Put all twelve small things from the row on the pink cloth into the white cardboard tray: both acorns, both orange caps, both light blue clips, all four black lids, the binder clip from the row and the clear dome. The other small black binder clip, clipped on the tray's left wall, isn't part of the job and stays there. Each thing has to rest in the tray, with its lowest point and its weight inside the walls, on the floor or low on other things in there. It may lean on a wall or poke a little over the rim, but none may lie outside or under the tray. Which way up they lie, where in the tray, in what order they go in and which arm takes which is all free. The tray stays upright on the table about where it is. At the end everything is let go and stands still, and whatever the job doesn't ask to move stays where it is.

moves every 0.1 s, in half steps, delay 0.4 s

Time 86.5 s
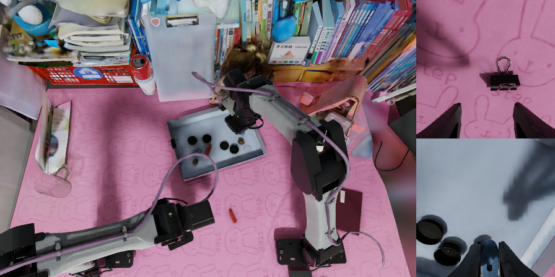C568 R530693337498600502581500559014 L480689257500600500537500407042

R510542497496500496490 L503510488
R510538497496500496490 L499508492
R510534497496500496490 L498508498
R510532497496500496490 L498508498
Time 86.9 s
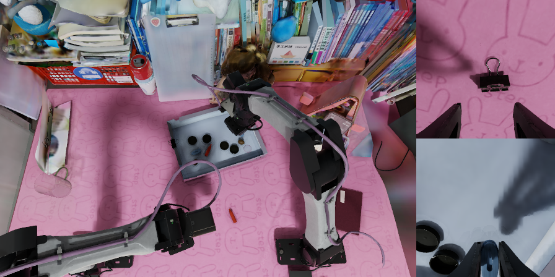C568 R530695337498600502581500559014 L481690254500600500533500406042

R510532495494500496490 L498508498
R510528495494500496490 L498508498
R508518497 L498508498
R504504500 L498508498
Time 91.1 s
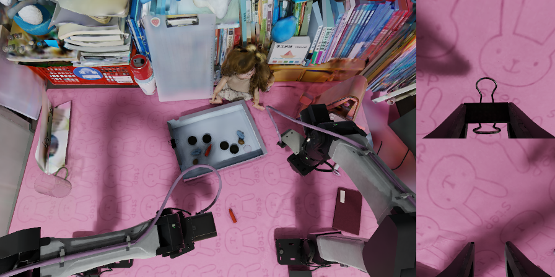C568 R572681300501600500581499558025 L481690253500600500536500407031

R495488488
R495488490
R495488490
R495488490
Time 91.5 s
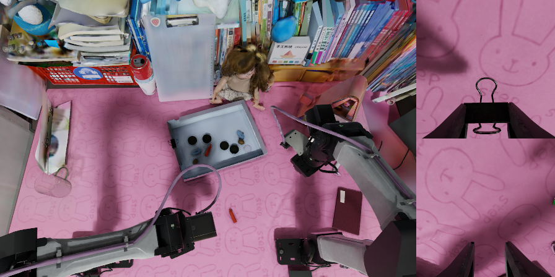C568 R574680299501600500581499559025 L481689253500600500536500407031

R495490492
R498494494
R498498496
hold
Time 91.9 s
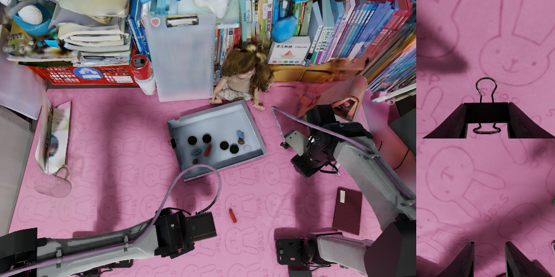C568 R574679299501600500581499559025 L481689253500600500536500407031

hold
hold
hold
R494500498 L504494528
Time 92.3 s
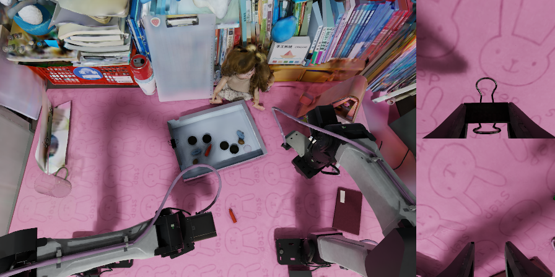C568 R574678298501600500581499559025 L481689253500600500536500407031

R490502495 L506486556500498500490
R475506486500504502500 L509484582500494500490
R461510478500506502500 L508488588500492502490
R450510475502510502500 L503500584498494506490
R448510475502512502500 L499504582498494506490
R449510479504516502500 L501504584498494506490
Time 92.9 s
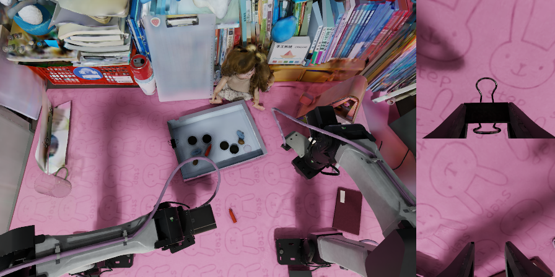C568 R573679297501600500581499559025 L482687260502600501539500408031

R449512481504518502500 L501504586498492504490
R449512483504518502500 L503504586498492504490
R449512483504518504500 L503506584498492504490
R449512483506518504500 L503506584496492504490
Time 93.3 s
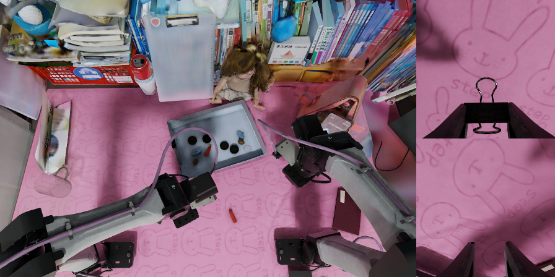C568 R565680291501600498581500559025 L484686274501600501546500411031

R449512481506518504500 L503506584496492504490
R447510481504518504500 L501506584496492504490
R447510483504518504500 L499508582496492504490
R445512483504520504500 L499508582496490504490
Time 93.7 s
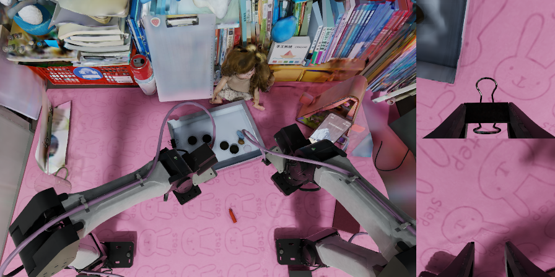C568 R559682287502600498582499557025 L485686287502600502551501414031

R445514481504520504500 L499510582496490504490
R445514479502520504500 L499510580494490504490
R447516479502520504500 L497512580494490504490
R447518479502518502500 L497512578494488506490
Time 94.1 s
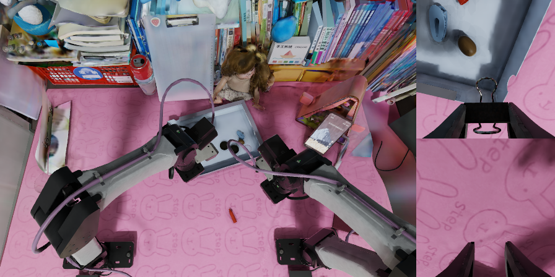C568 R550684281502600499584499554025 L487685304502600502557501418031

R447520479500518502500 L497512578492488506490
R445520479500518502500 L497514576492488506490
R445518479500518502500 L495516576492488506490
R443518480502518502500 L490528571490488507490
